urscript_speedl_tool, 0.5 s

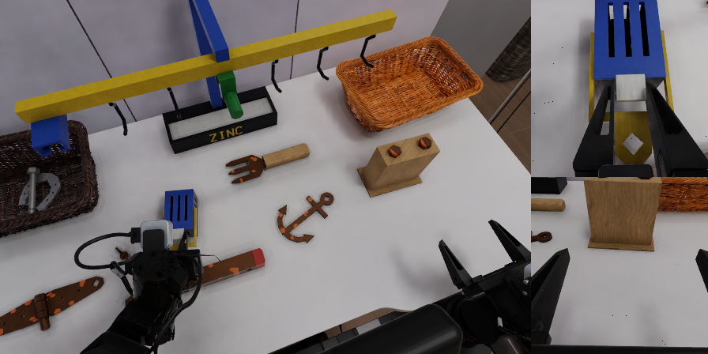R 345 545 166, -34 7 94, 94 -1 35, 97. L -164 602 183, -5 57 82, 100 0 7, 22. Camera 655, 0 89 46, 100 0 0

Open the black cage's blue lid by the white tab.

speedl(in_tool([0.000, 0.000, 0.000, 0.00, 0.00, 0.00]), a=5) # right
rq_move(0) # right
speedl(in_tool([0.089, 0.001, -0.024, 0.00, 0.12, -0.01]), a=5) # left
rq_move(204) # left
